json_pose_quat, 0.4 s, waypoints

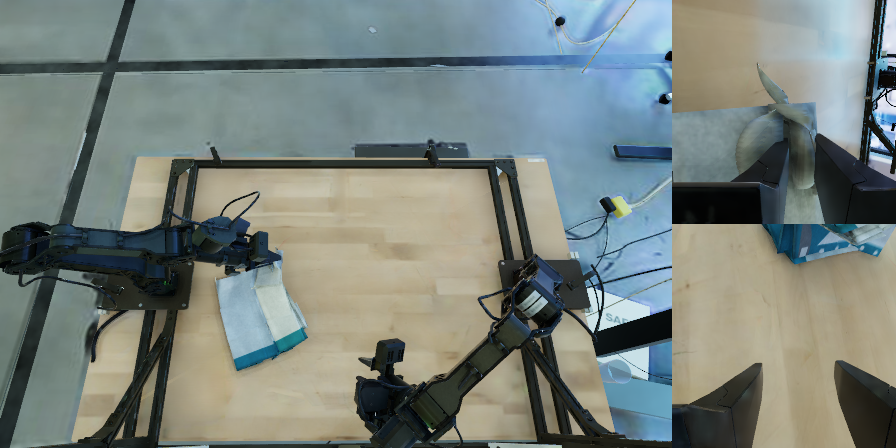R -213 -32 96, 48 55 -68, 86 -14 49, 38. L 35 175 110, 7 -83 -56, -3 -56 83, 12. Camera -298 38 1049, 41 -1 -91, -1 -100 1
{"right": {"position": [-0.213, -0.032, 0.096], "rotation": [0.022, -0.640, -0.656, -0.398], "gripper": 0.038}, "left": {"position": [0.035, 0.175, 0.110], "rotation": [0.467, 0.883, 0.003, 0.036], "gripper": 0.012}}

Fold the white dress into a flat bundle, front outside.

{"left": {"position": [0.036, 0.193, 0.068], "rotation": [0.472, 0.879, -0.010, 0.071], "gripper": 0.000}}
